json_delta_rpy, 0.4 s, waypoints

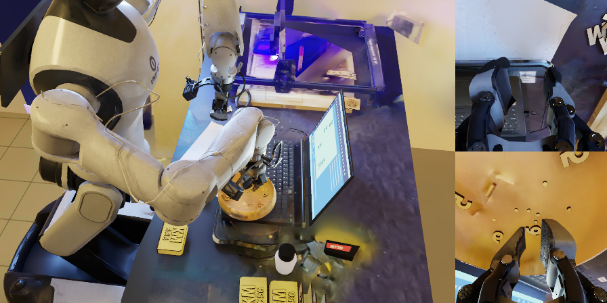R 393 -22 56, 4 2 -100, -78 62 -2, 16. L 254 249 103, -9 1 -100, -2 100 1, 35. Camera 436 -860 1037, -10 70 -70, 99 13 -1

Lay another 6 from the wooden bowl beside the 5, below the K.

{"right": {"position": {"x": -3.7, "y": 0.0, "z": 5.7}, "rotation": {"roll": -0.1, "pitch": 0.0, "yaw": 1.3}, "grip": 0.04}, "left": {"position": {"x": 0.0, "y": -0.1, "z": 0.0}}}
